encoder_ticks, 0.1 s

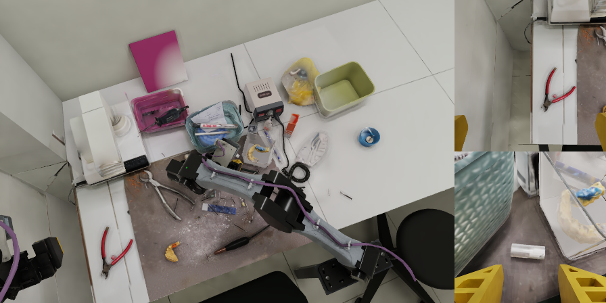R joints 43 152 126 -80 53 104, 423 -120 25, 41 -70 -58, -83 -55 7, 37. L joints 13 76 98 -82 6 12, 276 372 317, 50 1 -86, 0 -100 -2, 93. Camera 90 23 959, 36 -14 -92, -36 -93 0
2532,3777,3485,1137,2647,3232,37,2193,2917,3168,1110,2113,2179,93

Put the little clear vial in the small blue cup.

2517,3786,3492,1149,2645,3235,36,2193,2917,3168,1110,2113,2179,93
